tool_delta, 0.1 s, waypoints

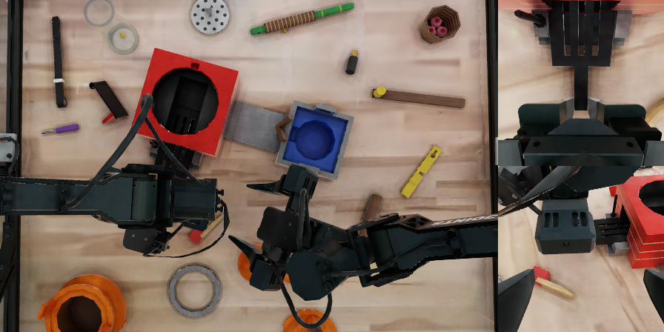R -11 755 -45, -82 51 27, 34 4 94, 80. L -159 847 -25, -3 100 -6, 96 2 -27, 16. Camera 865, -1 100 4, 100 1 0

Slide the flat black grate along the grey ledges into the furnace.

R501500500500500500500 L543503497498501500496
